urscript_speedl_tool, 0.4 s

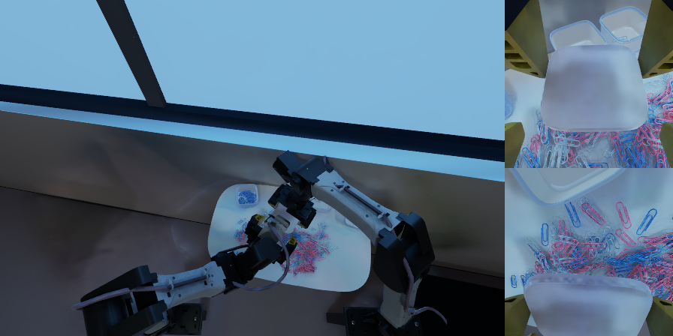R 105 805 263, -15 98 -10, 81 7 -58, 79. L 66 802 214, 49 53 69, 81 2 -59, 92. Camera 898, -1 89 46, 100 1 0

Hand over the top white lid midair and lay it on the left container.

speedl(in_tool([0.000, 0.000, 0.000, 0.00, 0.00, 0.00]), a=5) # right
rq_move(49) # right
speedl(in_tool([0.001, 0.004, 0.034, 0.01, 0.02, -0.01]), a=5) # left
rq_move(3) # left
